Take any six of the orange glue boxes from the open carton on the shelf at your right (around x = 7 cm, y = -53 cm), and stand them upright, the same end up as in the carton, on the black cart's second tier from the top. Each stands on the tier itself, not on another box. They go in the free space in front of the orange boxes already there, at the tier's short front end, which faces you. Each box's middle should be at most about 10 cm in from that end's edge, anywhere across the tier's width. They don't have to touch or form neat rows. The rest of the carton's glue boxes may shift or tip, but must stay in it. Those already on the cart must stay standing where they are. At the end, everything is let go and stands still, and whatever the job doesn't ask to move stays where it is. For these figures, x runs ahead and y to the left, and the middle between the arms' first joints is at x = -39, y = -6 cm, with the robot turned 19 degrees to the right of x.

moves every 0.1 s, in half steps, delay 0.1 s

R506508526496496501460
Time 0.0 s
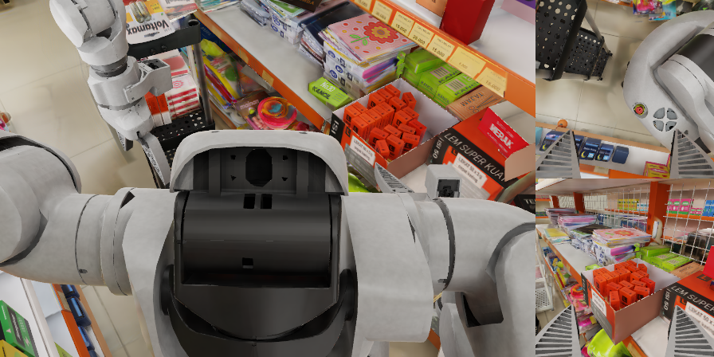C551 R566667387507532595600502492119e541630231 L439664393494600501574506434119e395540346

R511514553492492500460
R512508573494494500460
R513504578496498501483
R513504576493498502492
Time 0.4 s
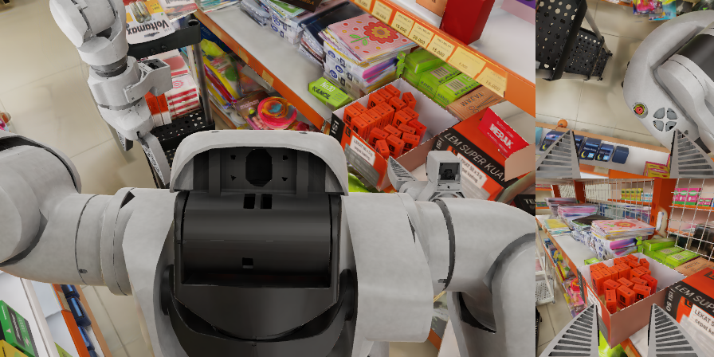C551 R569672398504538592600502495057e546646245 L439664393494600501574506434119e395540346

R517508577493508502500
R517506579494518500500
R514504566496518501500
R517502562496522501500
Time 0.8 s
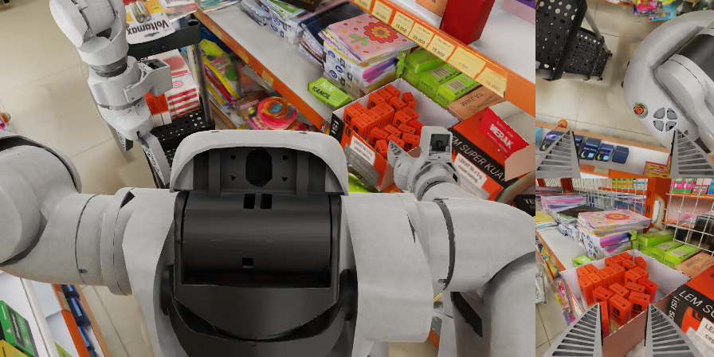C551 R572674412511544589599503486057e547662267 L439664393494600501574506434119e395540346

R519508561493526502500e463528610
R512502542498516501500e476516576
R504498538498516501500
R509506536496522501500
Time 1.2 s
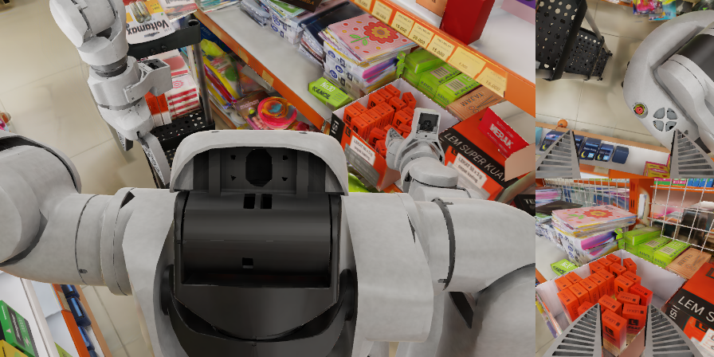C551 R575677421524548585596503472057e541666284 L439664393494600501574506434119e395540346

R506502533497518503500
R508502525499514504500
R507502522498514501500
R505502522498514501500
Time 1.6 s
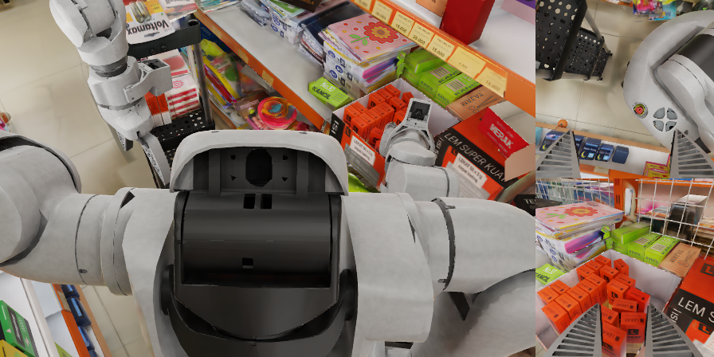C551 R576678427532550580592503461057e533665293 L439664393494600501574506434119e395540346

R504500518499512502500
R501500511500508500500e494498515
R501498511500506500500e500500515
R501498513500506500500
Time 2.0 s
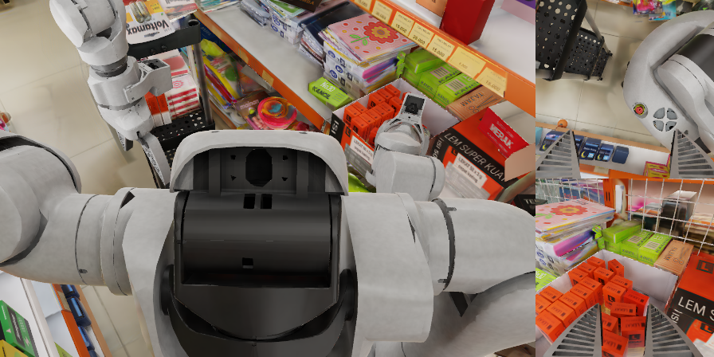C551 R577678429538551577589503455057e529663298 L439664393494600501574506434119e395540346

R502498515500508500500
R500498515499508502500
R504496509
R500496506e507504506
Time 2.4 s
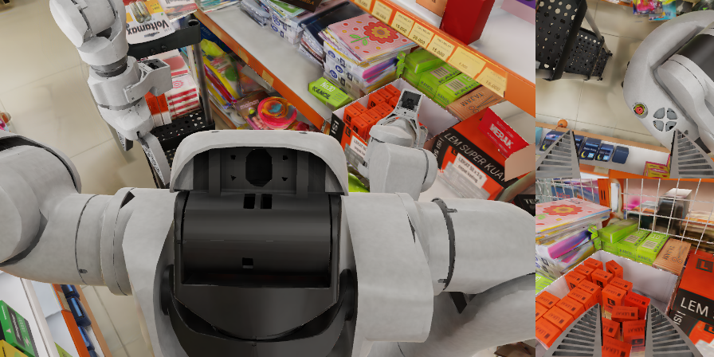C551 R577678432540552576587504451057e527663300 L439664393494600501574506434119e395540346

Re511506499
R504498501
R504498501
hold
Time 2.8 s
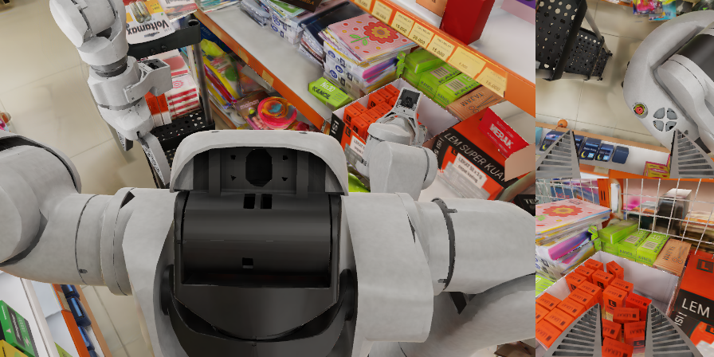C551 R577678432541552575587504451057e528663301 L439664393494600501574506434119e395540346

hold
hold
hold
R503504505500502500486
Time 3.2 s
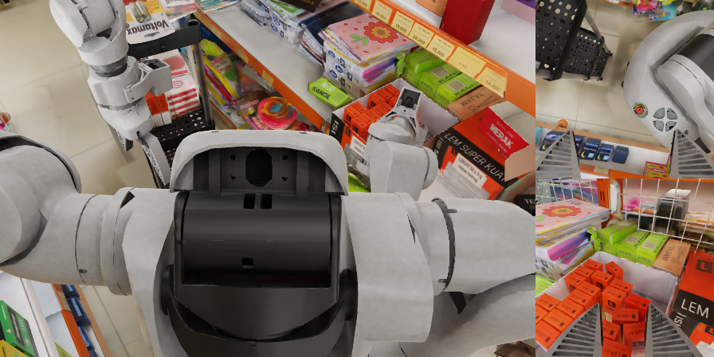C551 R577678432541552575587504451057e528663302 L439664393494600501574506434119e395540346

R508508508500506500486
R511512513500508500493
R513514514500508500500e507502506 Le519476497
R512518509501508498500e515506500 Le524470496
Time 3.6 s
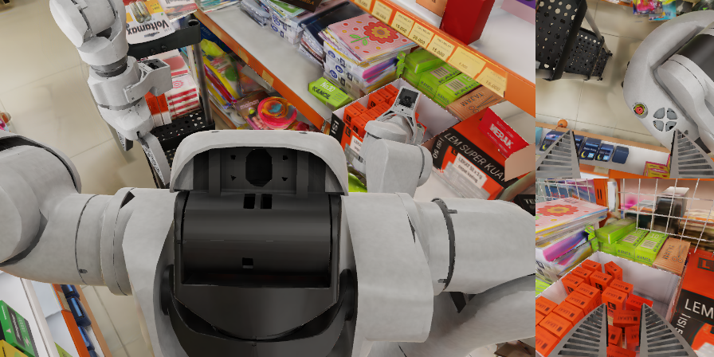C551 R579681435544552573585504447042e528663302 L438665392494600500575504434119e396539346

R508518508 L501492511
R503520505
R499522502
R498518501 Le526472496
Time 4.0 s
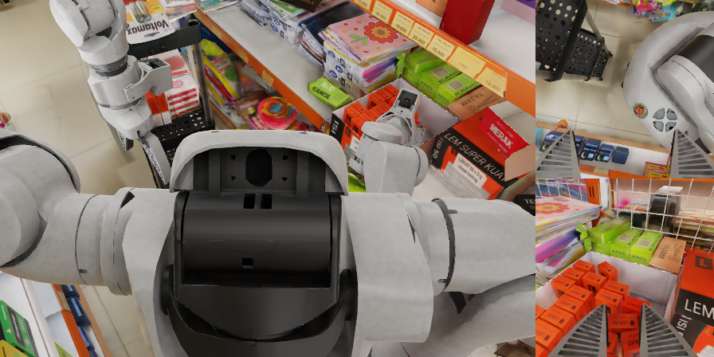C551 R580683436546551573583504445042e530664303 L439664394494600502574506434119e398536346

R498514499 Le530468495
R496510499499498502487e514506493 L502494509
R497508497499500502487e514506495
R503506495499502498494
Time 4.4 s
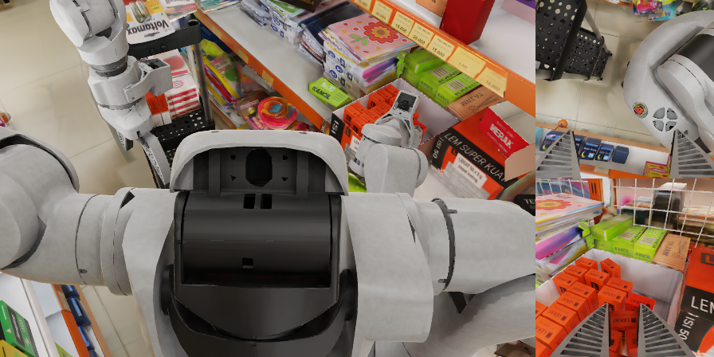C551 R580685437545551573584504445032e531664302 L439664393494600502574506433119e401534345

R501504496
R497504497
R497504497
R497504497
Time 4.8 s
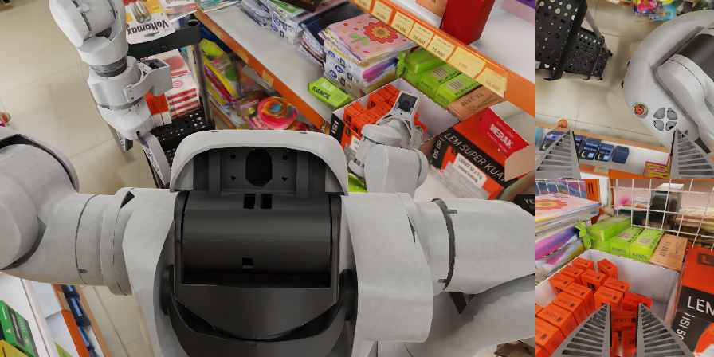C551 R581685437546551573583504445033e532664302 L439664394494600501574506434119e401533345

R498504499
R498482499 L490476499502508501500
R498458499 L478452498506514502500
R500430500 L467428493508520502500
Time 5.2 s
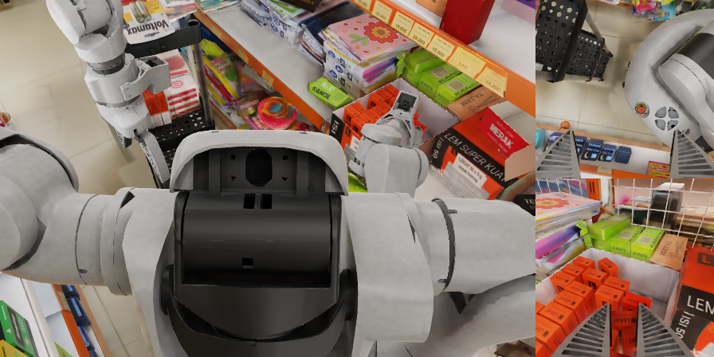C551 R580682436546552572584503445033e531664304 L436660394493600504571508430119e399532341

R501412502 L460416494510524503500e465484419
R500408500509500498500 L459412491510524503500e465488410
R497406497514500493500 L461404498512524501500
R494414490515500491500 L464412495512522501500
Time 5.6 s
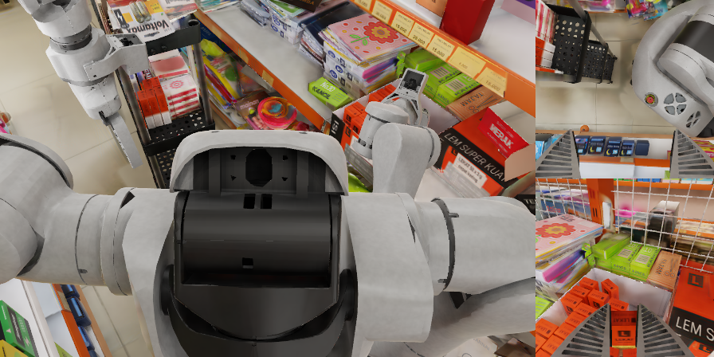C551 R580666435547547575583504445033e529663310 L428643393492599512556514419119e392531326

R492422490515500491500 L469420492511520499500e488486404
R496456493508500494500 L486448496507512498500e504478437
R501486496e494498492 L499466512508504500500
R502496499e491498494 L501492504
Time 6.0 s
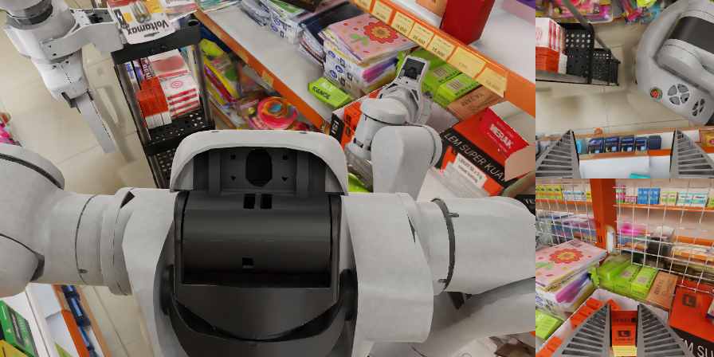C551 R579656434549541577584504445033e531663309 L423633392494598517549518415119e389531314

hold
L500502494
L500504494
L499502496
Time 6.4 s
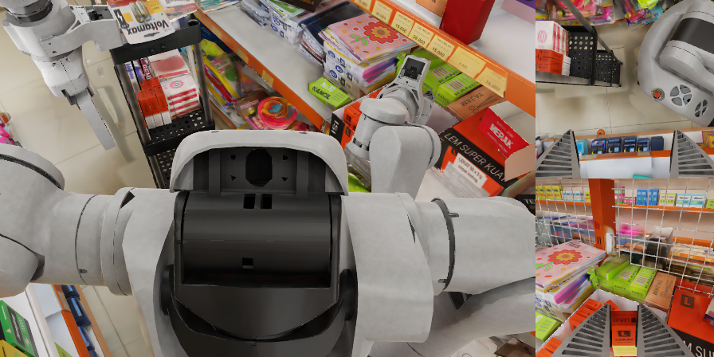C551 R579656434549541577584504445033e530663308 L423633392494598518549518415119e389531313

hold
hold
R471498501502494499500
R440496501502486499500
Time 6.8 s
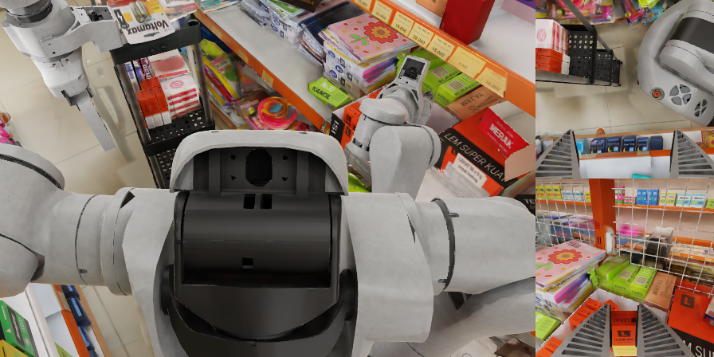C551 R576656434547540578585504447033e530663307 L423633392494598518549518415119e389531313

R455500499502490499500
R454500501502490499500e489498470
R438500500502488499500e484496467
R426500499502486501500
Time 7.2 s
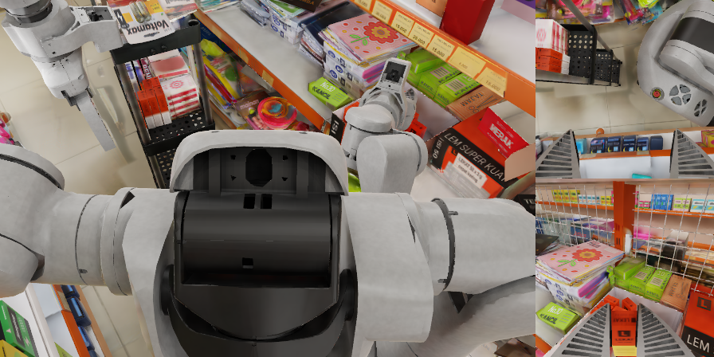C551 R564655434541538583589503455033e530664302 L423633392494598518549518415119e389531313

R452500500502492501500
R454498501504490501500
R440498499504488499500
R430498500502486499500
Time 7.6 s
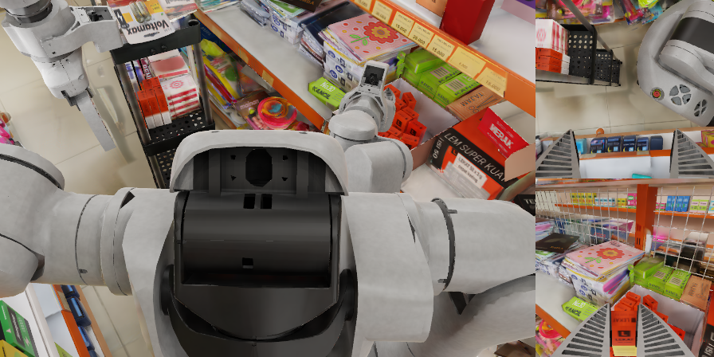C551 R552655434533536587593505463033e530664297 L423633392494598518549518415119e389531313

R454500501502490499500e492496481
R457500499502492499500e493496480
R436502500502488501500
R427502502502486501500
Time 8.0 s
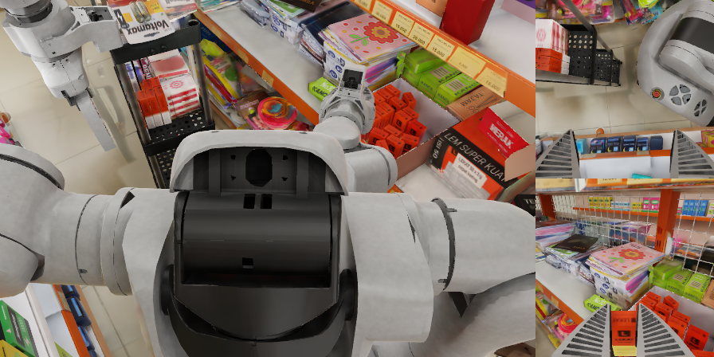C551 R540654434526535590596504471033e530664293 L423633392494598518549518415119e389531313

R452502500500490500500
R451504499500490500500
R432506501500486500500
R423506503502484501500
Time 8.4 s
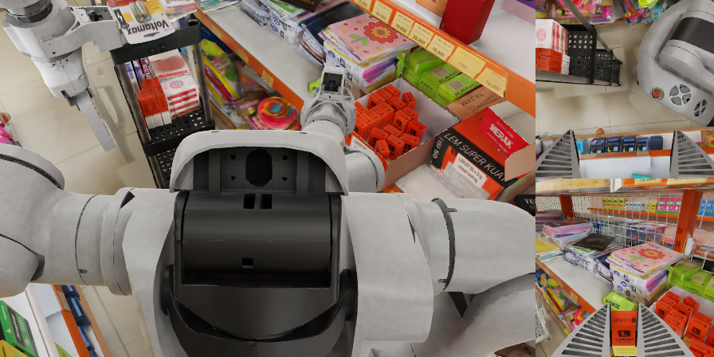C551 R529655433519535592598504479032e530664292 L423633392494598518549518415119e389531313

R448502503502490501500
R448502503500490500500e491496494
R433504503500486500500e491496496
R425506503500484500500
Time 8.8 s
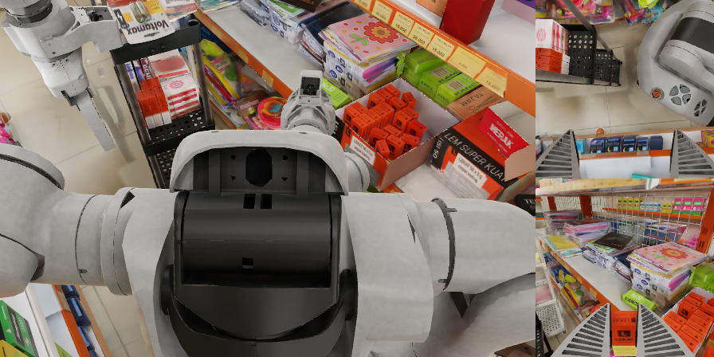C551 R516656433510535593599504488032e530664291 L423633392494598518549518415119e389531313

R451502504502490501500
R451498504502490501500
R433500503502486501500
R422502505500484500500
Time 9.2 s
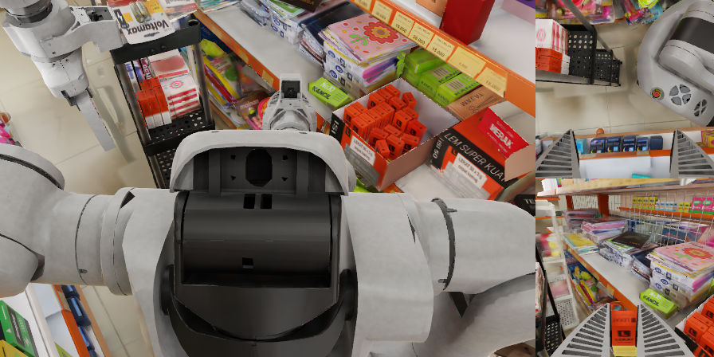C551 R505658432502535594600504496032e530664291 L423633392494598518549518415119e389531313

R445500504499490502500
R445500504501490502500
R429502502502486501500
R421502502500482500500
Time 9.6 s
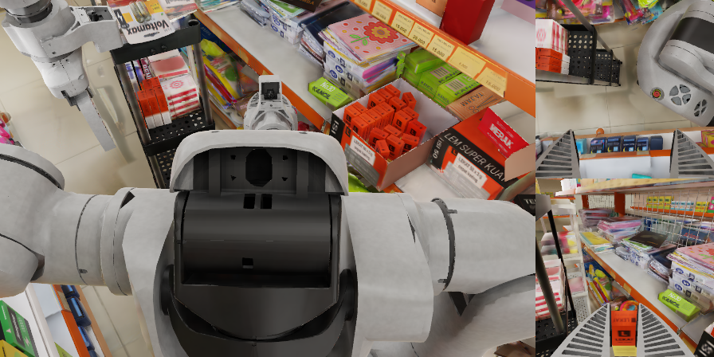C551 R493659432495535594600504504032e529663292 L423633392494598518549518415119e389531313

R446500502499488502500
R446500502499488502500
R429502502500486500500
R418502504498484499500
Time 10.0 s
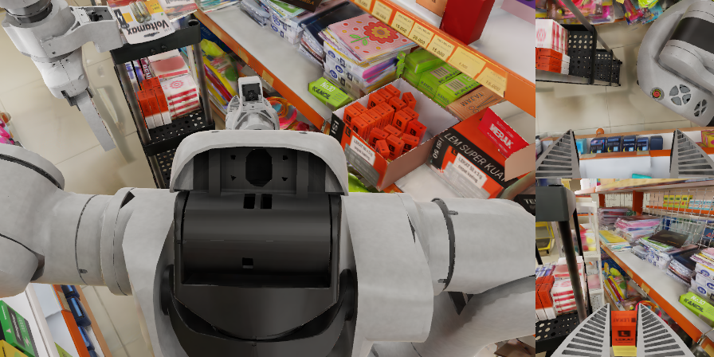C551 R481660432486536592599503513032e529663295 L423633392494598518549518415119e389531313

R443498504499488502500
R444498502498488501500e499500529
R430502500496486499500e495496536
R426500506497486497500
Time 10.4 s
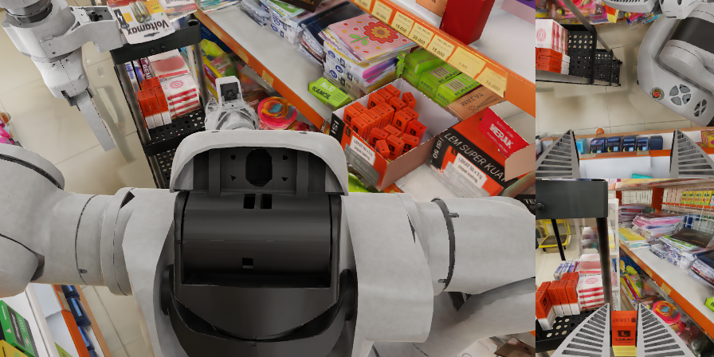C551 R468661432478538590597504522032e527663300 L423633392494598518549518415119e389531313

R450498503498490499500
R448498501498490499500
R438502500496488499500
R438500500494486498500
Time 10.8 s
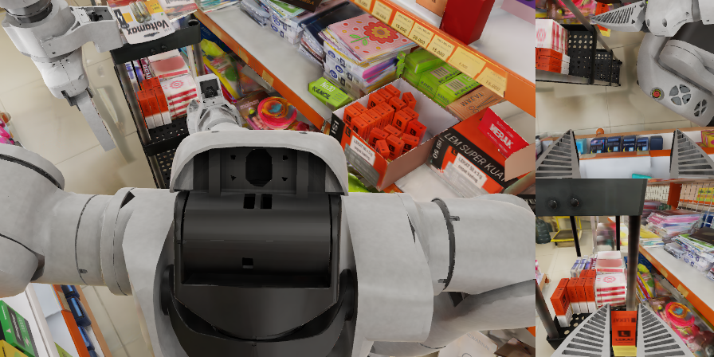C551 R458662432472540587596503529032e524661305 L423633392494598518549518415119e389531313

R450498501496490499500e494492538
R463498501498492501500e500496533
R478496507498496499500
R478496505498496499500
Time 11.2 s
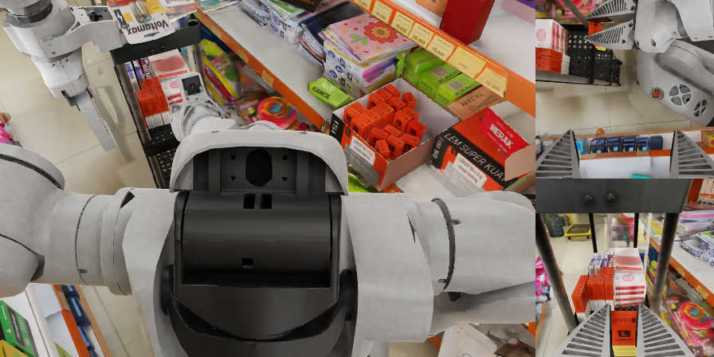C551 R450663432467543584594504535032e522659310 L423633392494598518549518415119e389531313

R479498503
R483500502498496499500
R485498500e505498522
R485496500e507500522
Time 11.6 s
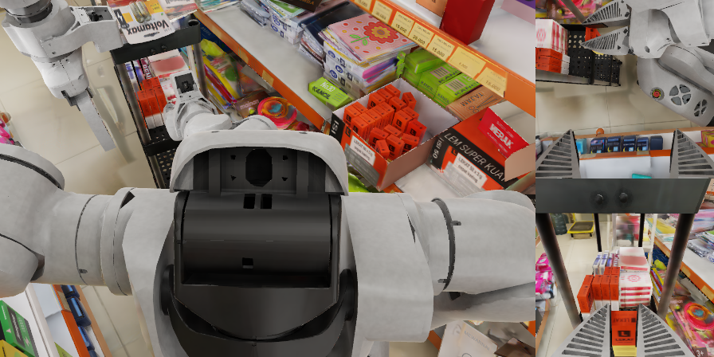C551 R446663431465545582593504537032e521658312 L423633392494598518549518415119e389531313

R494496507500498500500
R488496505
R491498504
R495498503
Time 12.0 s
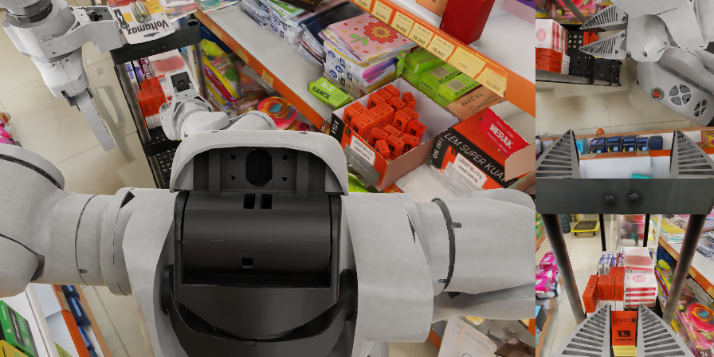C551 R445663432465545582592504538032e522658315 L423633392494598518549518415119e389531313

R498496501
R498496501
R498496501
R498496501
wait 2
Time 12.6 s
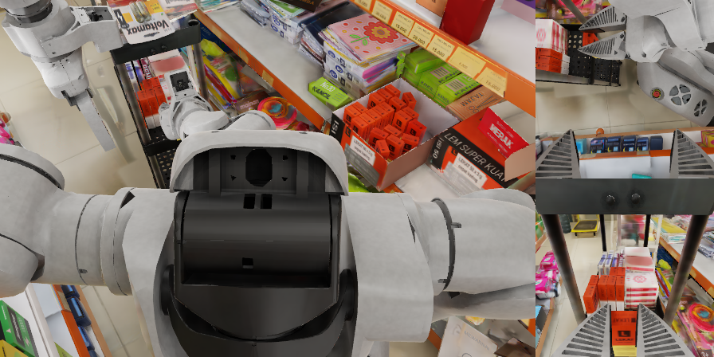C551 R445663432464545582592504538032e520656317 L423633392494598518549518415119e389531313

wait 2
R486508523493500496500
R469514546486500492500
R462510558491498496500
R463504563
R483502543
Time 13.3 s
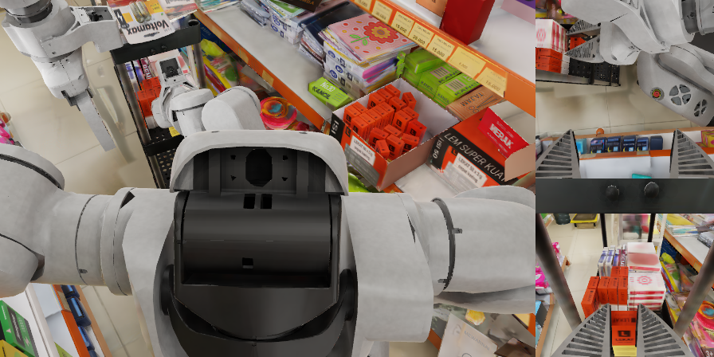C551 R438666442465551578592504539032e516651325 L423633392494598518549518415119e389531313

R488508532e514490541
R487522536e519492544
R495530544
R490532537
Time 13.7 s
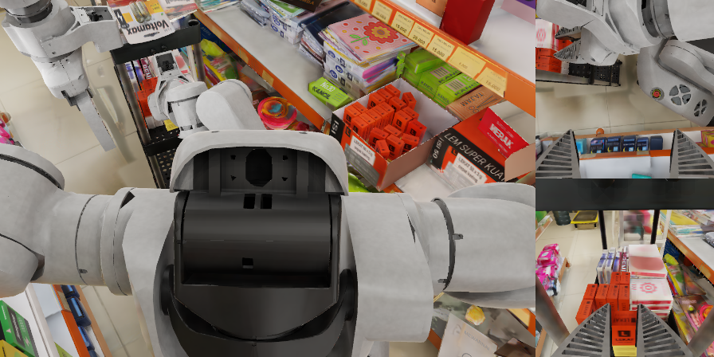C551 R435669449465551579592505538032e518649332 L423633392494598518549518415119e389531313

R486532529
R492526529e513490530
R496516522e515492529
R502512523
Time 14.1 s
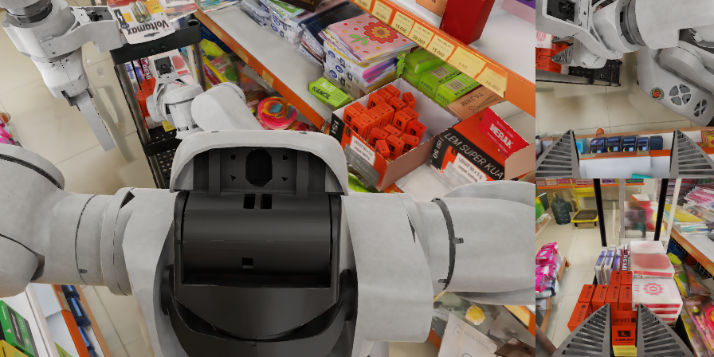C551 R432675454464551578592505539032e520648336 L423633392494598518549518415119e389531313

R499510520
R494510515
R494506509
R497506505e510494517
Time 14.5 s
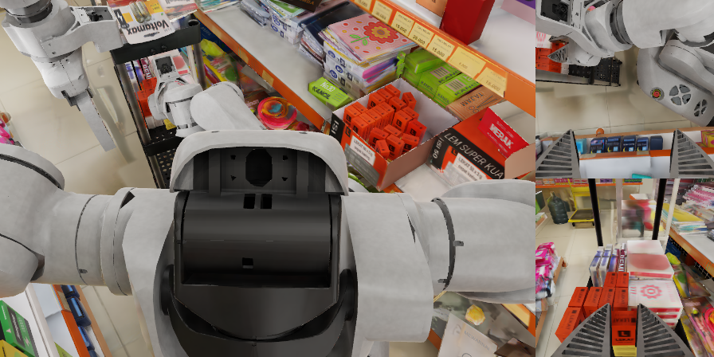C551 R432677457465551578592505538032e521646339 L423633392494598518549518415119e389531313

R498508506e514496518
R507510512
R504510507
R499512502
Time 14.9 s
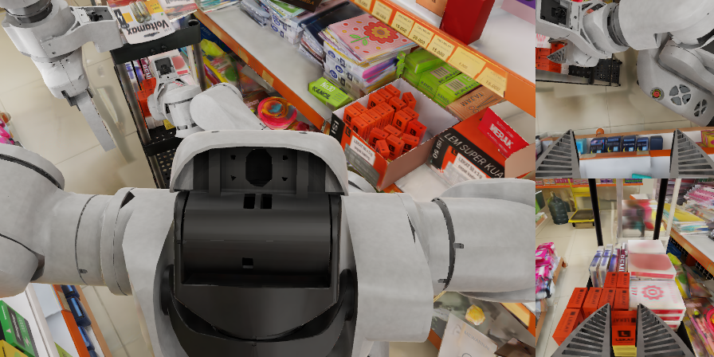C551 R432678458465551579592505538032e522646341 L423633392494598518549518415119e389531313

R499508502
R500504500e507496512
Re508498510
R507500504
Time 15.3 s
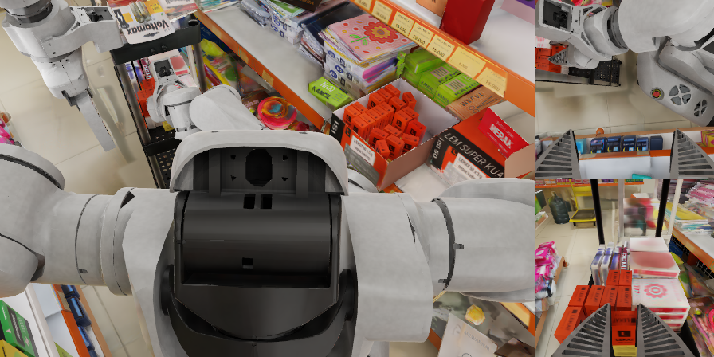C551 R431679458464551578592505539032e523646342 L423633392494598518549518415119e389531313

R506502502
R504502501
R504502501
hold
hold
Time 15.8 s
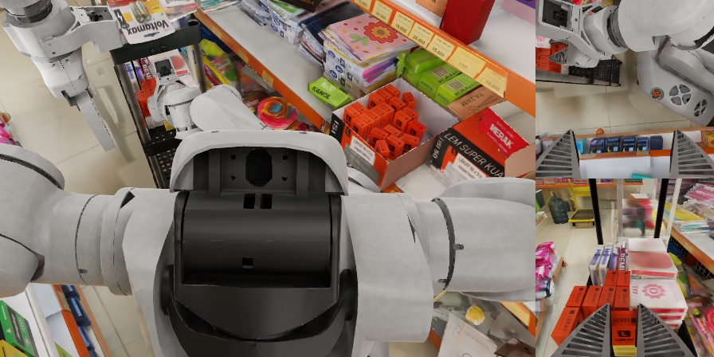C551 R431679458465551579592504538032e523646342 L423633392494598518549518415119e389531313

hold
hold
R500502500498500499510
R500502500498500499510
R500500500500500500507
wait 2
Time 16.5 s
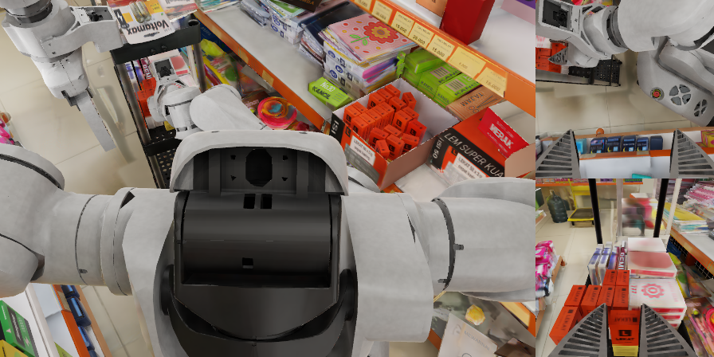C551 R431679459465551579592504538041e523646342 L423633392494598518549518415119e389531313

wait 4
R503488490
R506474483
R516474461
R525474444
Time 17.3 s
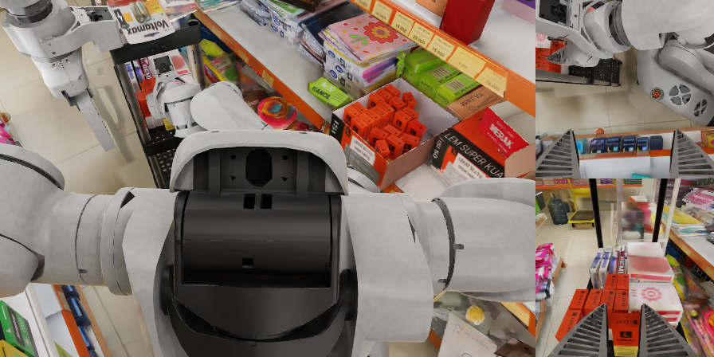C551 R433674455465550579592504538041e524647341 L423633392494598517549518415119e389531313

R518488453
R520490454
R525486443
R527484435
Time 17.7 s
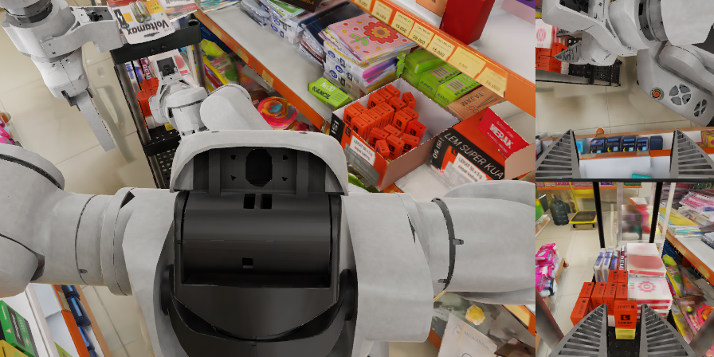C551 R437669445465550579592504538041e525652334 L423633392494598517549518415119e389531313

R533486436e492524444
R539486438e490522442
R539488438
R552498458498498499510
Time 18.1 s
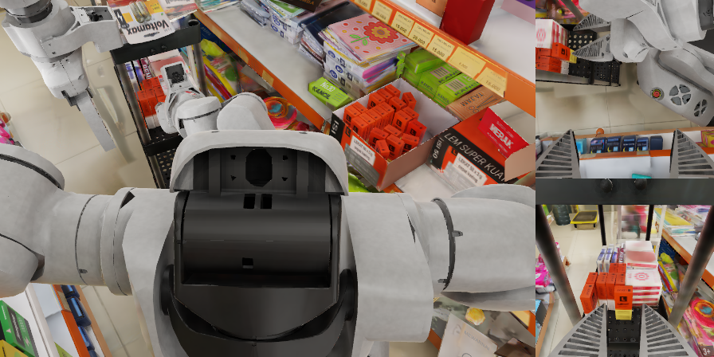C551 R445665434465550579592504538041e526657326 L423633392494598517549518415119e389531313

R565508473500496500510
R573514482500496500505
R547514485e522518473
R549514488501496498500e522516473
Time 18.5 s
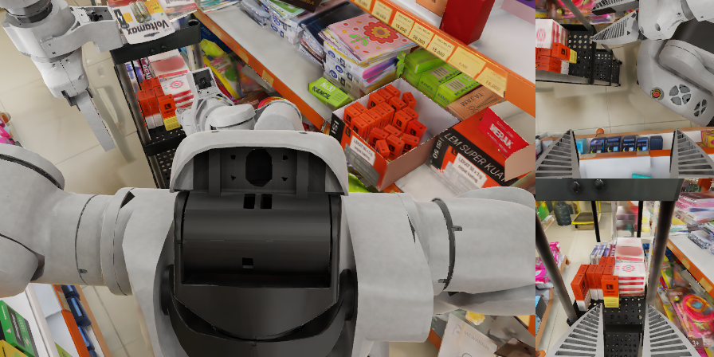C551 R457665430463550579592504540050e533661321 L423633392494598517549518415119e389531313

R559512487
R577516489502498499500
R554514491
R552514491500498500500
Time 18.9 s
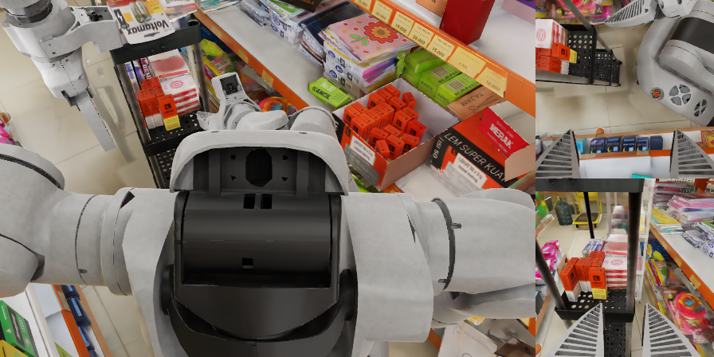C551 R469667428463549579591503541050e542665319 L423633392494598517549518415119e389531313

R561510489499496502500
R571514488502496501500
R549514488
R550512490500496500500
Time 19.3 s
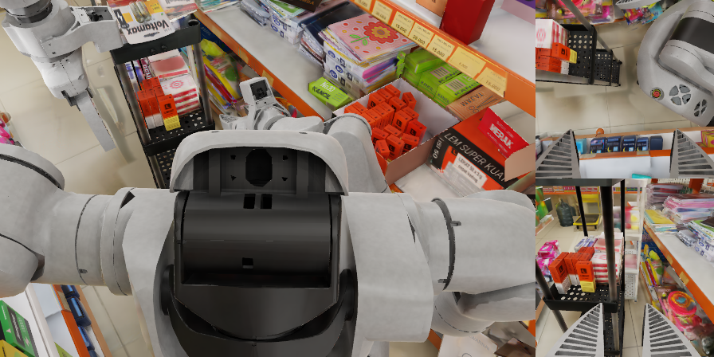C551 R481668427461547579590503543050e555667316 L423633392494598517549518415119e389531313

R561510489
R571514488500496500500e614492484
R547512487e601488491
R557512494502498499500
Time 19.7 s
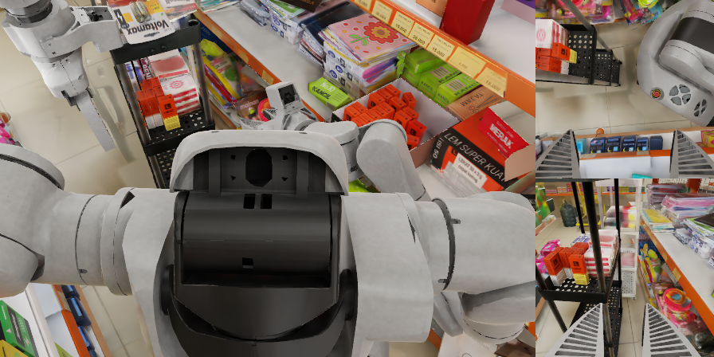C551 R492670425458547577589504546050e571666313 L423633392494598517549518415119e389531313

R568508493
R577514489501498498500
R550514490e580470469
R549516488500496500500e580464463
